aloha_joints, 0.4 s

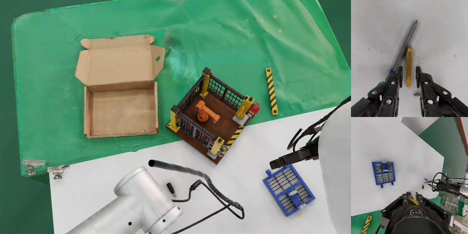R joints 69 66 -146 108 -81 65 106, 253 -109 196, -4 56 -83, -19 81 56, 30. L joints -56 -54 157 -114 -44 76 108, 195 230 33, -1 0 -100, 97 26 -1, 22. Camera 148 184 988, 33 -5 -94, -15 -99 0
[-0.981, -0.944, 2.739, -1.989, -0.761, 1.323, 1.881, 0.18, 1.198, 1.146, -2.542, 1.882, -1.421, 1.128, 1.844, 0.26]

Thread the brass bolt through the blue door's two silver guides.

[-0.949, -0.926, 2.722, -1.961, -0.740, 1.310, 1.898, 0.18, 1.198, 1.146, -2.542, 1.882, -1.421, 1.127, 1.843, 0.26]
